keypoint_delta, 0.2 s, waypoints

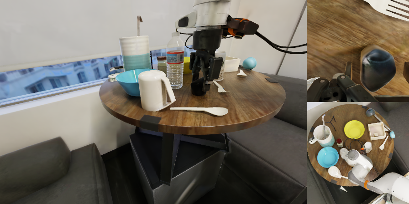R 149 159 390, 0 100 1, 16 1 -99, 73. Camera 191, -3 48 88, 100 7 0

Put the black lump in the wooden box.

R500500500506501460494501540
